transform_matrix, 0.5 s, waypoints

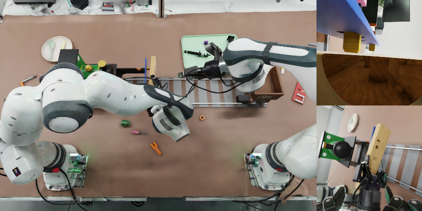R 326 -88 293, 10 79 -60, 27 -61 -75, 71. L 380 54 163, 90 38 -20, 17 9 98, 66. Camera -92 21 1039, 35 1 -94, 0 -100 -1
right matrix: 0.957 0.270 0.104 0.326 0.086 -0.607 0.790 -0.088 0.277 -0.747 -0.604 0.293; gripper: 0.071
left matrix: -0.390 0.173 0.904 0.380 0.921 0.092 0.380 0.054 -0.017 0.981 -0.195 0.163; gripper: 0.066

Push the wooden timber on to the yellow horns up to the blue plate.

right matrix: 0.957 0.271 0.104 0.326 0.087 -0.608 0.789 -0.088 0.277 -0.746 -0.605 0.293; gripper: 0.070
left matrix: -0.428 0.109 0.897 0.382 0.904 0.076 0.422 0.048 -0.022 0.991 -0.131 0.145; gripper: 0.026
